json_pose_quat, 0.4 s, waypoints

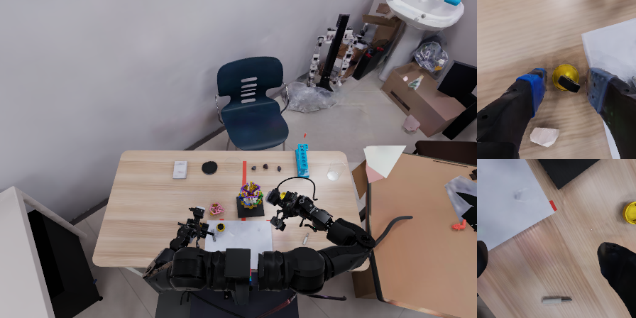R 277 -126 169, 24 33 -91, 86 -51 4, 79. L 271 203 13, 47 -14 -87, -28 -96 0, 30. Camera -139 9 1249, 53 2 -85, 1 -100 -2
{"right": {"position": [0.277, -0.126, 0.169], "rotation": [0.085, -0.848, -0.488, -0.189], "gripper": 0.079}, "left": {"position": [0.271, 0.203, 0.013], "rotation": [0.039, 0.957, -0.138, 0.252], "gripper": 0.030}}

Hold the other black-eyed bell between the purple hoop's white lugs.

{"right": {"position": [0.276, -0.126, 0.169], "gripper": 0.080}, "left": {"position": [0.270, 0.204, 0.019], "gripper": 0.000}}
